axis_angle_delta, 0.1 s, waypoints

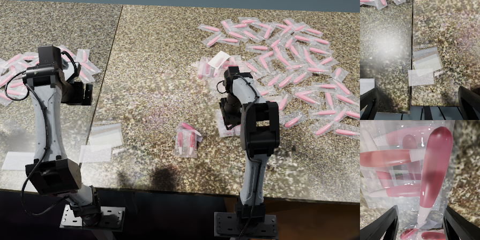R 379 -204 76, 5 5 -100, -98 -18 -6, 55. L 278 312 305, 46 1 -89, 2 -100 0, 98. Camera -357 -56 1102, 58 3 -81, 5 -100 0

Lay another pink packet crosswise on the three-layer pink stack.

right position: -0.1 0.1 -0.7; rotation: 0.49 0.87 -0.05 1.4; gripper: 4.9
left position: 0.0 0.0 0.0; rotation: -0.09 -0.96 -0.28 0.1
